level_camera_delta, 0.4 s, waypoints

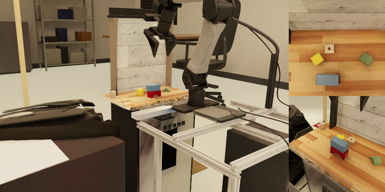R 77 126 1224, -26 88 39, 82 -1 57, 73. Camera 324, 0 25 97, 100 -1 0

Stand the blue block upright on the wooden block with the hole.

R518526474485499491500
